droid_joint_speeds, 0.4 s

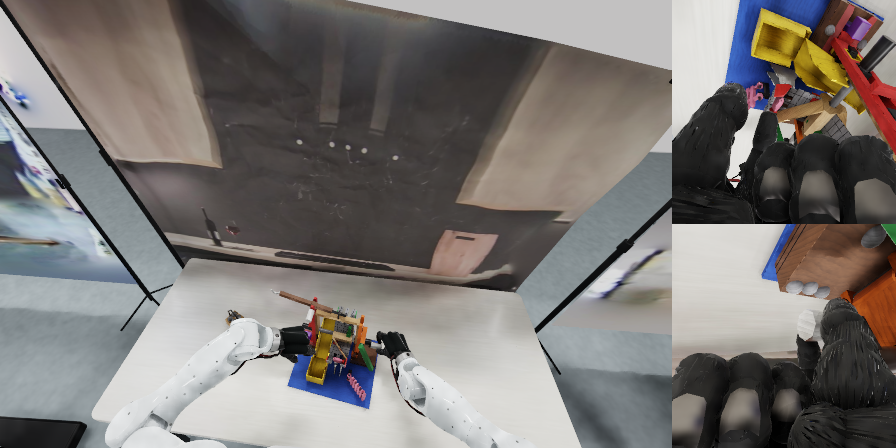R joints -62 -30 24 -102 -14 20 -13, 470 -185 102, 15 69 -70, -98 22 1, 15, tips -1 -126 181, -7 -161 180, -4 -125 121, 9 -127 111, 20 -126 101. L joints 58 -37 -53 -121 29 -28 -48, 354 83 244, -35 -19 -91, 69 -71 -12, 20, tips 4 125 184, -1 164 183, 1 125 124, 13 124 111, 23 124 101. Camera -57 -39 1274, 71 3 -71, 5 -100 1

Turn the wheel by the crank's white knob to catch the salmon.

[-0.04, 0.04, 0.00, -0.07, 0.00, 0.04, -0.03, 1.00, 0.000, 0.000, 0.000, 0.000, 0.000, 0.000, 0.000, 0.000, 0.000, 0.000, 0.000, 0.000, 0.000, 0.000, 0.000, 0.00, 0.00, 0.00, 0.00, 0.00, 0.00, 0.00, 0.75, 0.000, 0.000, 0.000, 0.000, 0.000, 0.000, 0.000, 0.000, 0.000, 0.000, 0.000, 0.000, 0.000, 0.000, 0.000]
